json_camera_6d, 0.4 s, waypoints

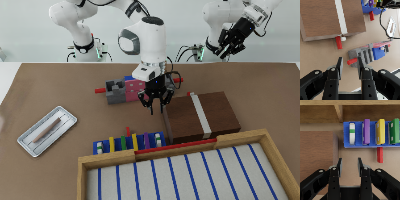R 26 42 831, 6 85 52, -99 12 -10, 37. L 306 -198 910, -59 73 35, -79 -43 -44, 30. Camera 860, 0 -60 -80
{"right": {"position": [0.026, 0.042, 0.831], "rotation": [0.147, 0.504, -0.851, -0.987, 0.125, -0.097], "gripper": 0.037}, "left": {"position": [0.306, -0.198, 0.910], "rotation": [0.171, 0.533, -0.829, -0.791, -0.427, -0.437], "gripper": 0.030}}

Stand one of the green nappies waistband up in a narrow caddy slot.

{"right": {"position": [0.030, 0.097, 0.822], "rotation": [0.156, 0.503, -0.850, -0.986, 0.126, -0.107], "gripper": 0.036}, "left": {"position": [0.306, -0.198, 0.910], "rotation": [0.170, 0.533, -0.829, -0.791, -0.428, -0.437], "gripper": 0.030}}
